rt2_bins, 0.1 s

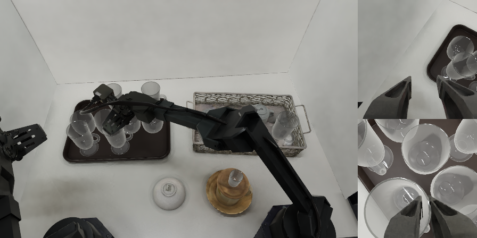R 394 215 126, 28 38 -88, 80 -61 -1, 5. L 232 424 292, 61 36 -71, 51 -86 0, 30. Camera -105 34 832, 58 -4 -81, -7 -100 0

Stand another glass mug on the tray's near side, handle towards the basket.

0 128 128 128 128 128 129 139 128 128 128 128 128 128 137
